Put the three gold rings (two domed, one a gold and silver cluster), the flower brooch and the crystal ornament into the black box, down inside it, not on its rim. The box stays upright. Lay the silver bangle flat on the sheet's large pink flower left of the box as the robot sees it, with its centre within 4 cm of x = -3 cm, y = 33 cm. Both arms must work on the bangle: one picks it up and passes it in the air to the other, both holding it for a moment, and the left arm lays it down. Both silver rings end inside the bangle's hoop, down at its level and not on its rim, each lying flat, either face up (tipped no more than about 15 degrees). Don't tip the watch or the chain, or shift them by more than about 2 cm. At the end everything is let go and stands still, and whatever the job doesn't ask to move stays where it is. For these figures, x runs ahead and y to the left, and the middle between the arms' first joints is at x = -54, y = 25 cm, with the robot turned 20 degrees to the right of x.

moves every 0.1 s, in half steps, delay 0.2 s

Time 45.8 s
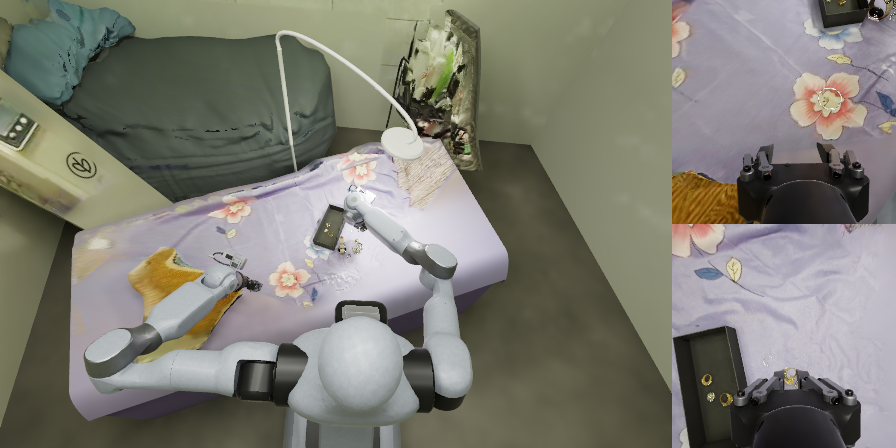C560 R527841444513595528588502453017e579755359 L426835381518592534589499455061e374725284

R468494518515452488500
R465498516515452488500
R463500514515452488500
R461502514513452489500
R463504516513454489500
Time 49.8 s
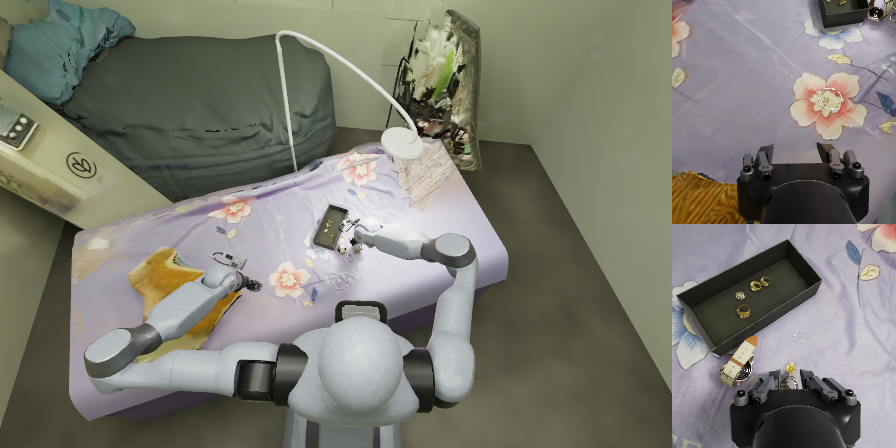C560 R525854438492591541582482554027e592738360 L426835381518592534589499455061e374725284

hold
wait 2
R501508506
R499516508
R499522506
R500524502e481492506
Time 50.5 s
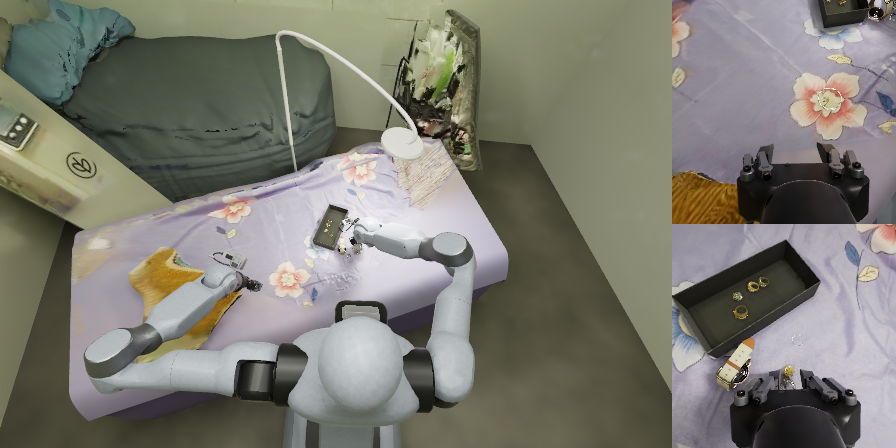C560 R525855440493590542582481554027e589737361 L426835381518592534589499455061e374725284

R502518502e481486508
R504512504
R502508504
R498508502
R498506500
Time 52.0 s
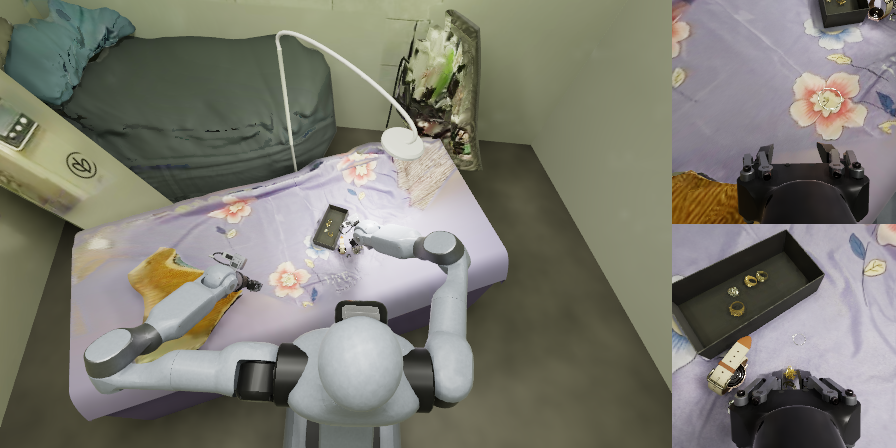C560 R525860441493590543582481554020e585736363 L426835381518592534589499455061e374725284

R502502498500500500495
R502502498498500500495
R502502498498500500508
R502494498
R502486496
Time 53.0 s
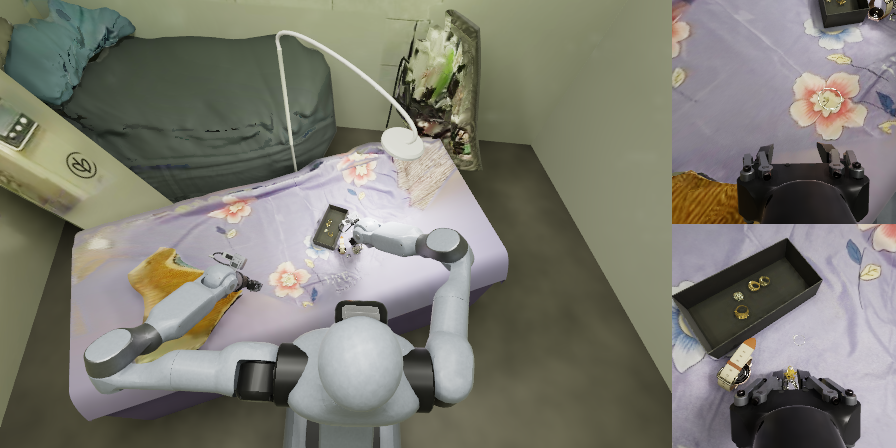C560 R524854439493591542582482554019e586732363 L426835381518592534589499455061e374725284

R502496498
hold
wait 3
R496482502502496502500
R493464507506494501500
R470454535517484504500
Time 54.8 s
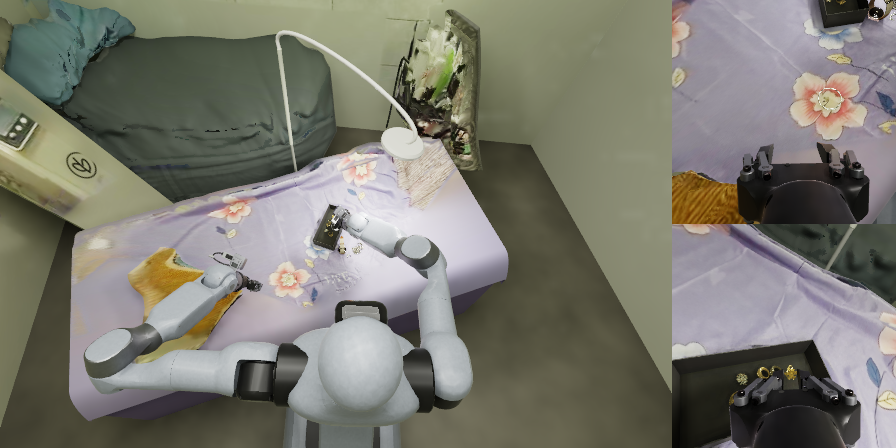C560 R497854468465571561559466573019e569746362 L426835381518592534589499455061e374725284

R503508506498504504500
hold
hold
hold
hold
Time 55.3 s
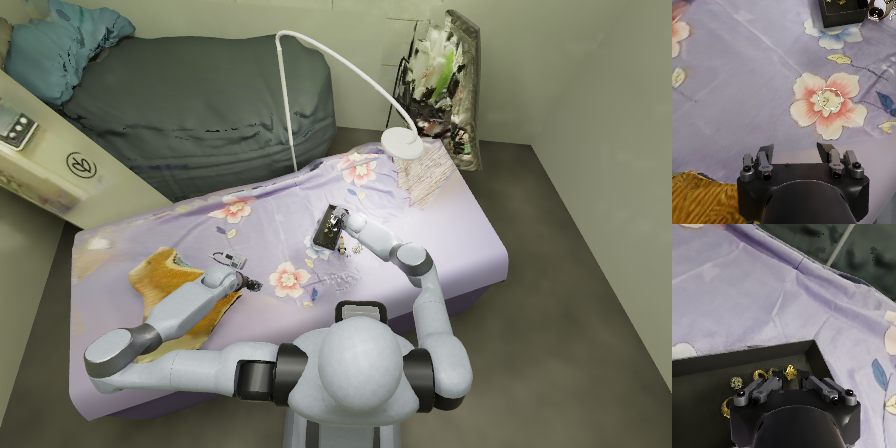C560 R497856470465570562560466573019e566754360 L426835381518592534589499455061e374725284

R498498500500500500514
R498498500500500500508
R503484492
R508468483498498498500
R521444470496498496500
R528430459495496494500e589452505
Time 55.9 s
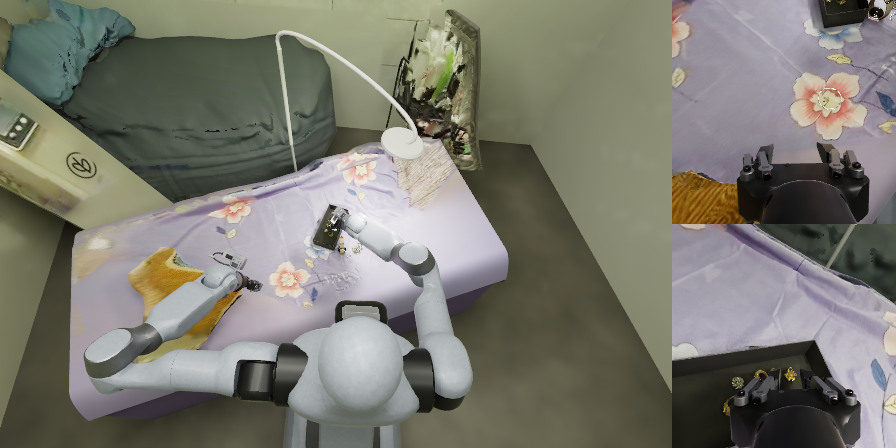C560 R498854469465571562559466573027e569752361 L426835381518592534589499455061e374725284

R537440448484490484500e567440505
R540454443471486475500
R549472452471484471500
R566494459472484467500
R561528467475486471500
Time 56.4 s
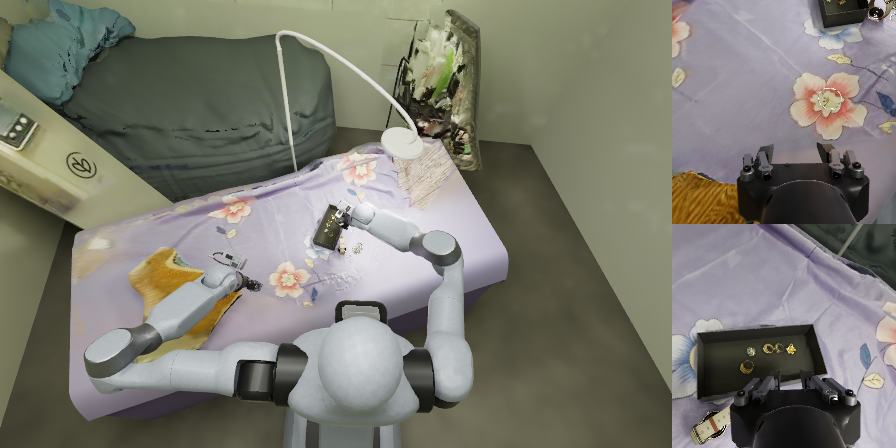C560 R508842457472584547549470582027e581738363 L426835381518592534589499455061e374725284

R551540485482490478500
R538548498490496485500
R523548506495500492500
R508528503
R506510503
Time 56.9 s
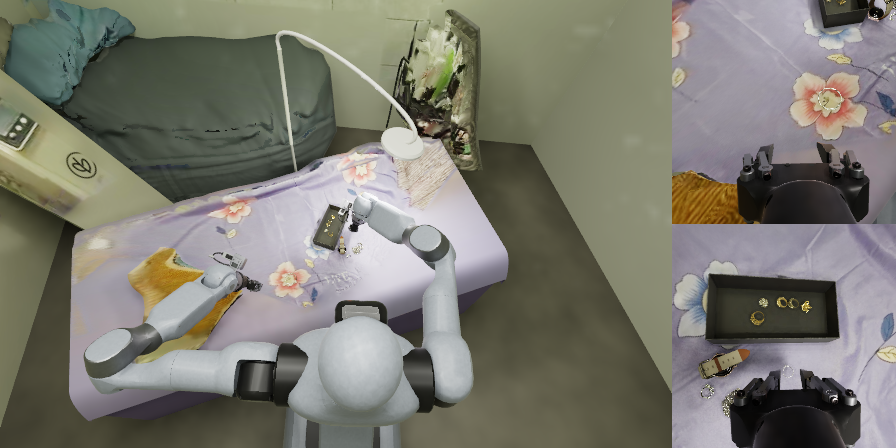C560 R519850451486595529536477591027e574734365 L426835381518592534589499455061e374725284

R502498504
hold
hold
R498510500
R498520500
R500526500
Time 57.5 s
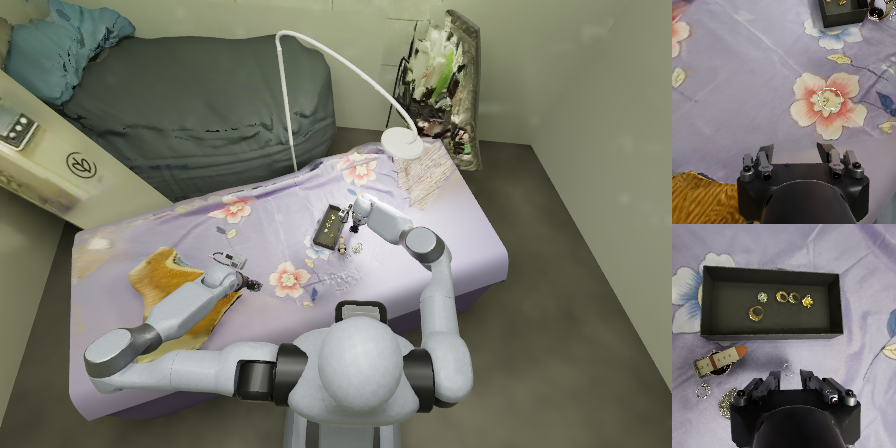C560 R520853452487595529536478591027e571736365 L426835381518592534589499455061e374725284

R502524502
R504518504
R504514502
R502510500
R500508500
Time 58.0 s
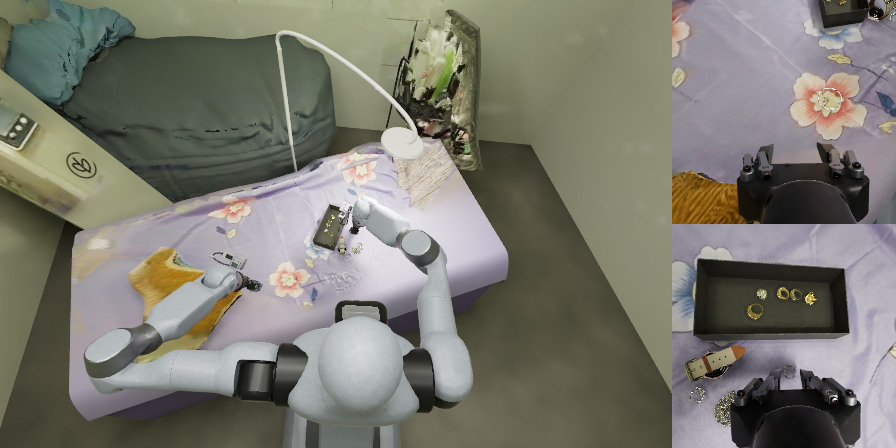C560 R521857452487595529536478591027e569740364 L426835381518592534589499455061e374725284

R500506500
hold
hold
hold
hold
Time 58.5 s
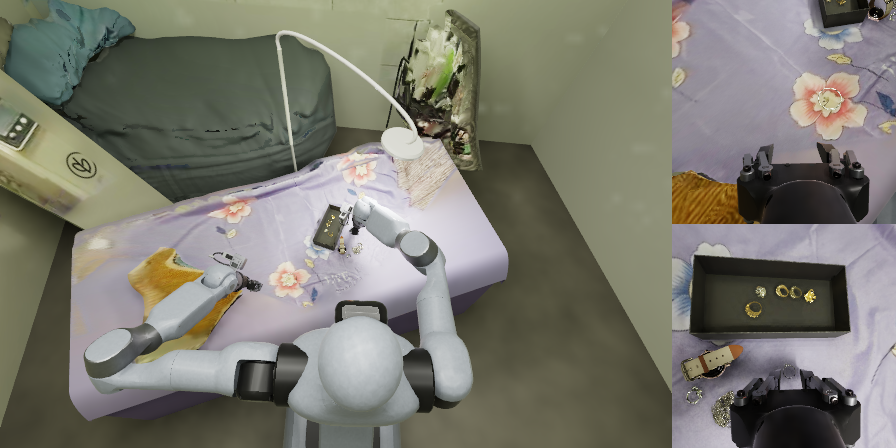C560 R521859453487595529536478591027e568741364 L426835381518592534589499455061e374725284

R500504498
R500506498
R500504500
hold
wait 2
R500504498
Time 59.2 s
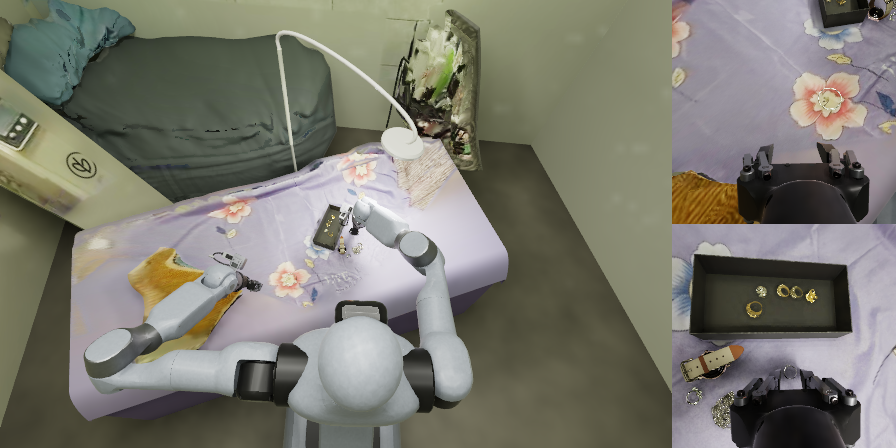C560 R521859453487595529536478591027e568742364 L426835381518592534589499455061e374725284

R500506498
R500506498
R502506498
R502506498
R502506496
R504506496
R504506496
R502506496
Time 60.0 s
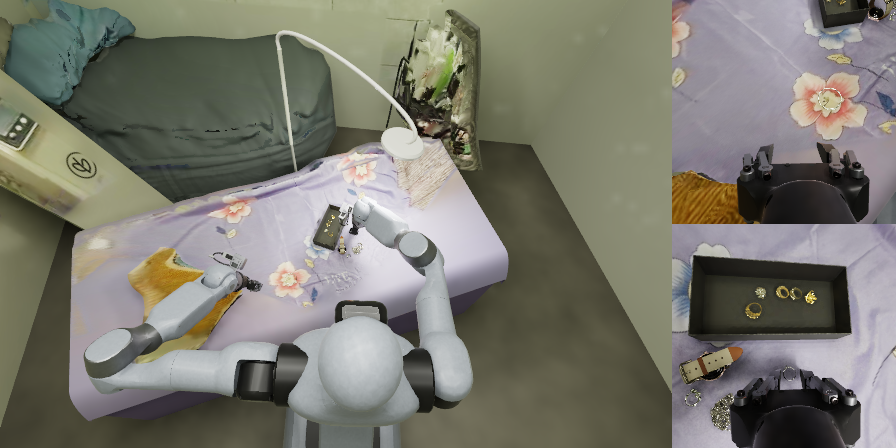C560 R520859453486595529536477591027e567742364 L426835381518592534589499455061e374725284

R502506496
R504504496498498500495
R504504496496500500495
R504504496498500500495
R504502498500500498495
R504502498500500498495
R504502500500502500495
R506502499500502500495
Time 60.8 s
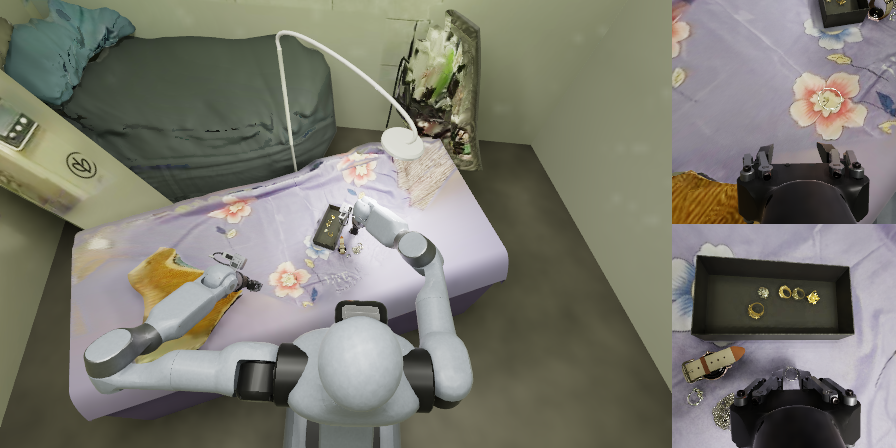C560 R520860452486595528535479591019e567742364 L426835381518592534589499455061e374725284

R504502498500500500495
R504502498498500500495
R504502498498500500495
R504494500500502498508
R500486498
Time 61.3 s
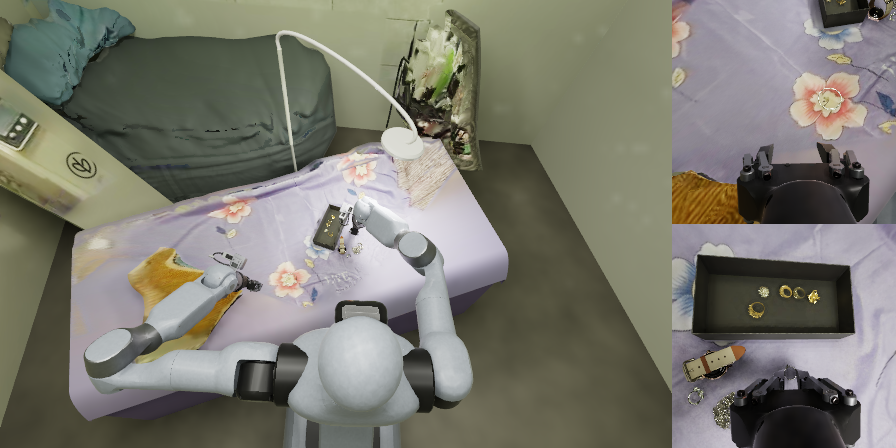C560 R520860452485595527535479591016e567742364 L426835381518592534589499455061e374725284

R495470494
R496454496
R496454496
R493460495
R498478496
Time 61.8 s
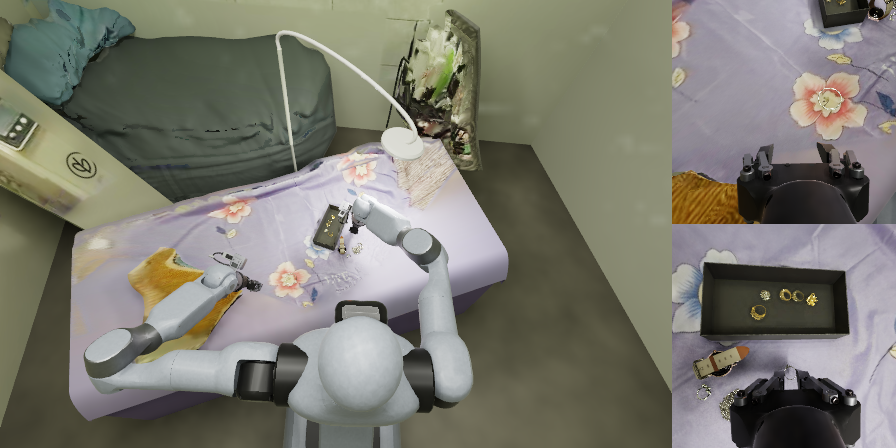C560 R520854451487595527535479591016e570738364 L426835381518592534589499455061e374725284

R498490500
hold
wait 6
R500480496500500504500
R497462488501500506500
R476448468499502510500
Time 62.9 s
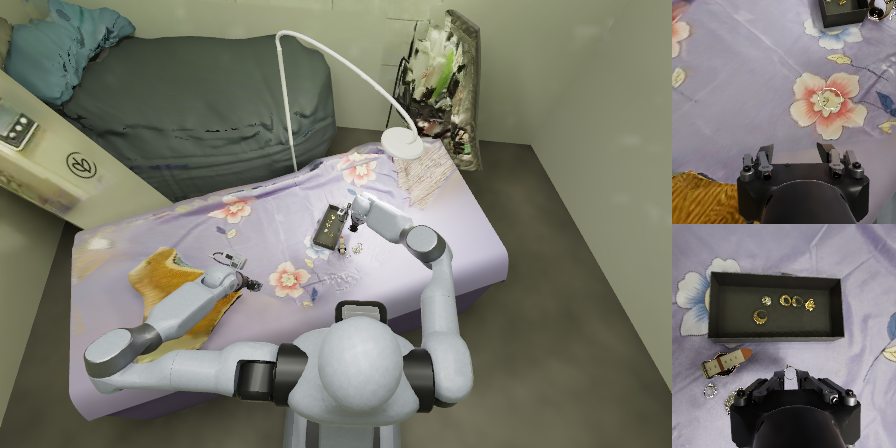C560 R519850450486595527536479591017e573733365 L426835381518592534589499455061e374725284

R450446445498502514500
R423464422496502517500
R412484413496500519500
R406498408496500517500
R410502409496502517500e506502499
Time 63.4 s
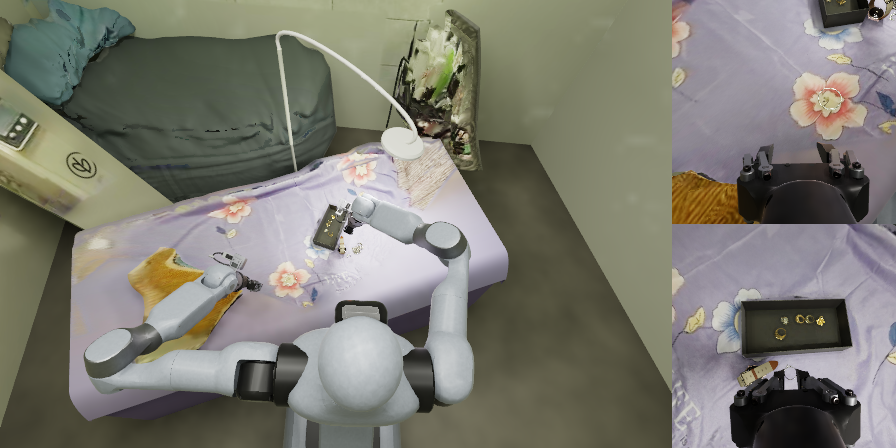C560 R509839440477593527541484590017e583727364 L426835381518592534589499455061e374725284

R408502409498500516500
R408502411498500516500
R408504407496502517500
R408502409496502517500e482514504
R406506412496500517500e472508505
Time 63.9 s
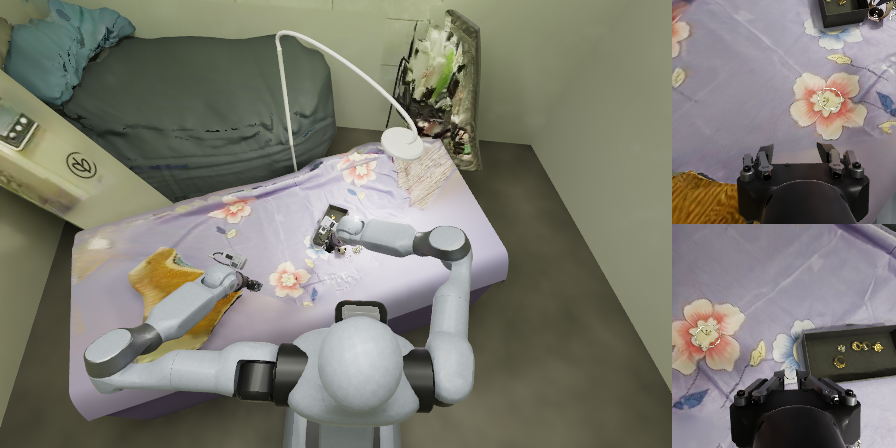C560 R487839418465590527546492589017e585730363 L426835381518592534589499455061e374725284

R408510413498500514500
R412536425498502516500
R412558433498502516500
R435578461497502510500
R454586485497500506500
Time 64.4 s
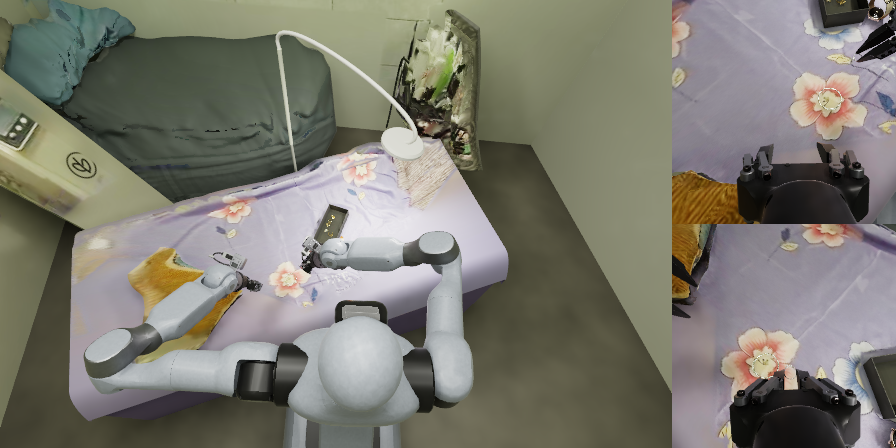C560 R464842399452584526549500587017e579738363 L426835381518592534589499455061e374725284

R476572503
R487554505
R492526505
R496510500e500514496
Re504510496
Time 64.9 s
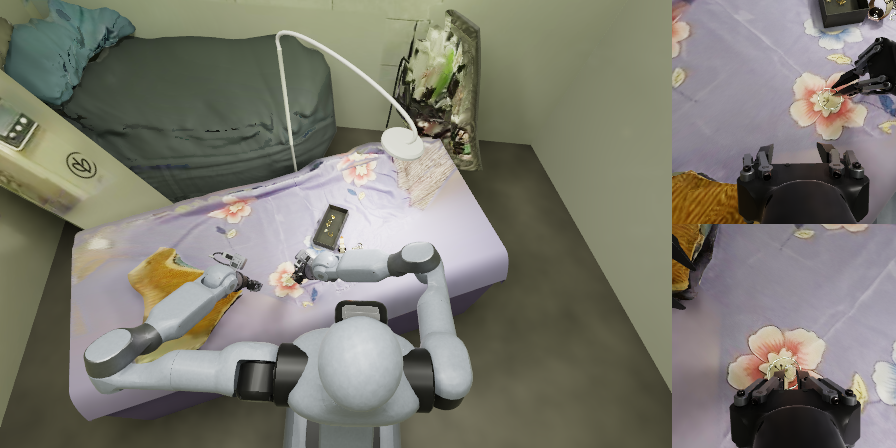C560 R455858396449582525549504587017e570750361 L426835381518592534589499455061e374725284

hold
hold
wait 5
R498504498500502502500
R496506496
R491510495
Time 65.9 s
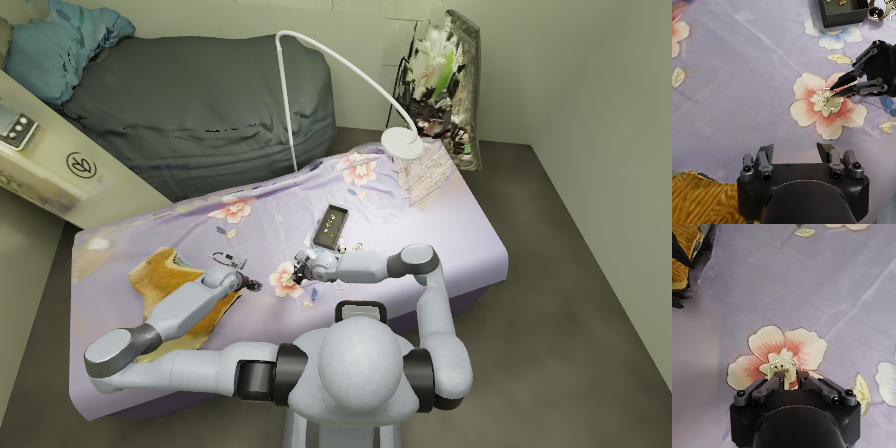C560 R455859396449582525549504587017e570752361 L426835381518592534589499455061e374725284

R489510495
R489510495
R492510499
R494510501
R498512498e499516494
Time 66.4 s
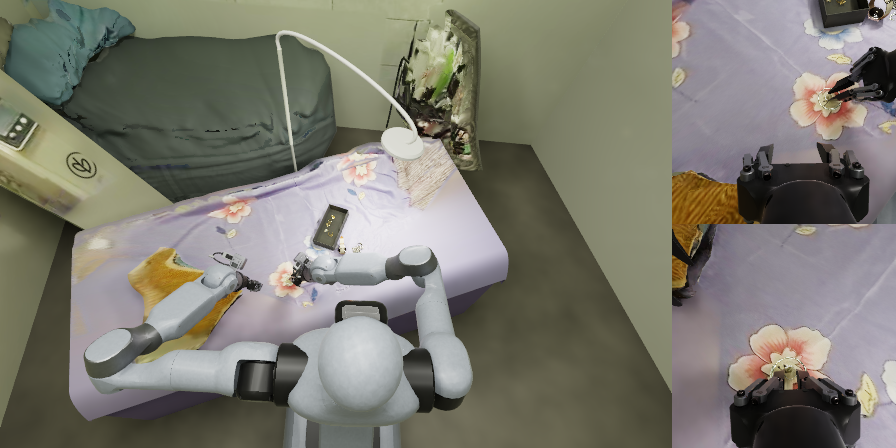C560 R453861396448582526550504587017e569754360 L426835381518592534589499455061e374725284

R500510496e501514494
R501508494
R503506494
R503506494
R503506494
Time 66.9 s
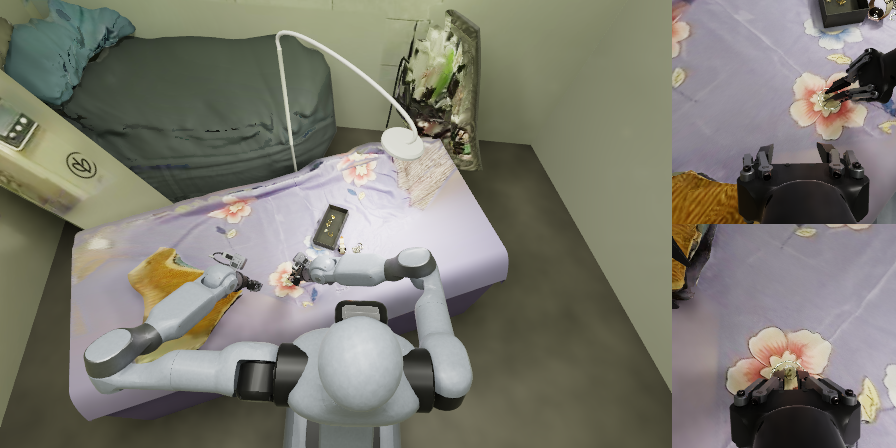C560 R452862396448581526550504587017e568756359 L426835381518592534589499455061e374725284

R503506494
R503506494
R504506496
R502504496
R498502498
R498504498
R500504498
R502504496
R502504496
R500504496
R500504496
R502504496
R502504496
R500502496500498498514
R500502496500498498510
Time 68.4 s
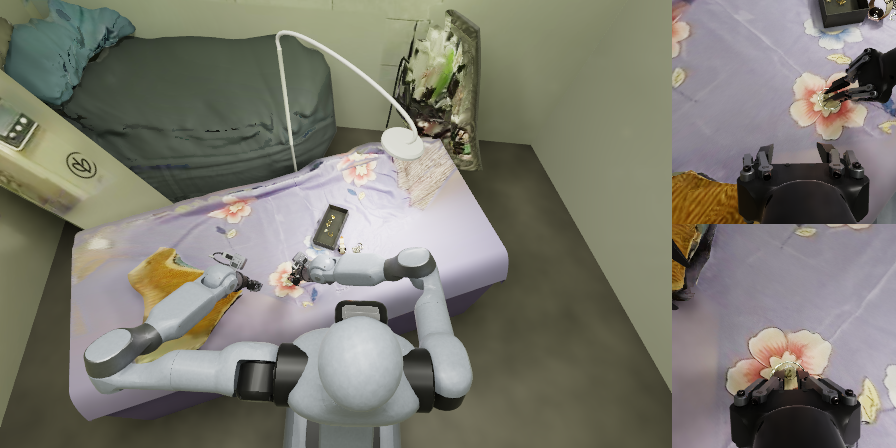C560 R452862397448581526550504587017e568756360 L426835381518592534589499455061e374725284

R506484497500500498506
R512464499
R518428500500502500500
R520400502500504500500
R548402515500506498500
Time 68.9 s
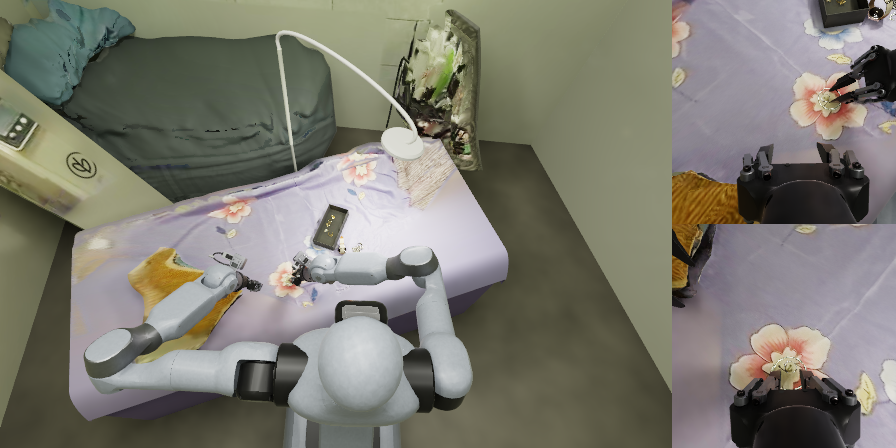C560 R455858395450583525550504586026e571753360 L426835381518592534589499455061e374725284

R569412523500508496500
R595446540499512494500
R597470544499512494500e560442498
R608488547499512494500e556442494
R606488551499512494500
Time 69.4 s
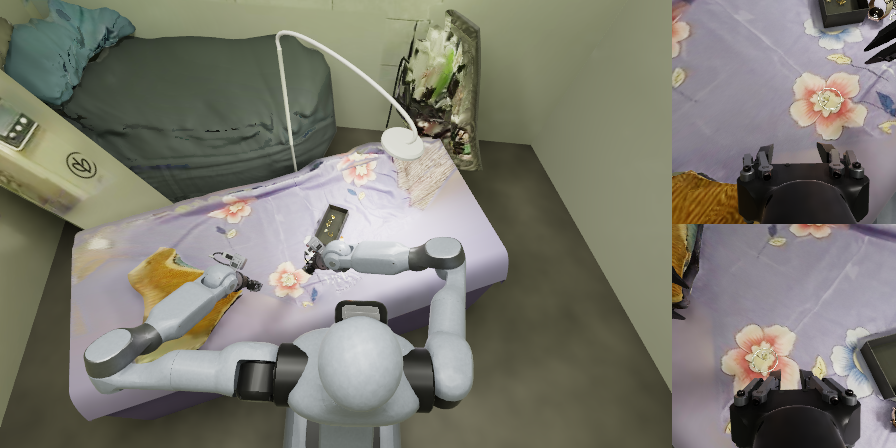C560 R473841400456586527557504582026e587742361 L426835381518592534589499455061e374725284

R610494551499512492500
R608494551499512492500
R606502553499514492500e535458488
R604512555499514492500e525458491
R582538550499512494500
